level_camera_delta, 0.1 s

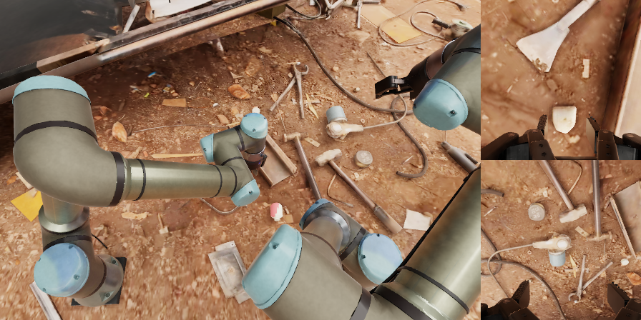R 404 510 509, -1 89 46, -100 -1 -1, 88. L 40 890 465, 0 100 0, 74 -1 67, 48. Camera 936, 0 86 52, 100 0 0

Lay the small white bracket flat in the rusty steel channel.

L499503500500500500501
